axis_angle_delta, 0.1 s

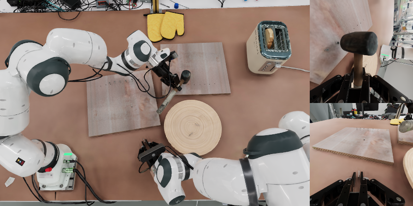R 68 77 15, 72 39 -57, 46 -89 -2, 18. L 333 -99 108, -51 -62 -59, -33 -49 80, 26. Camera -97 -4 1034, 36 3 -93, -1 -100 -3

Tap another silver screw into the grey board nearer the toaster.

right position: 0.1 0.0 -0.2; rotation: -1.00 0.07 0.03 0.7; gripper: 1.8
left gripper: 0.0
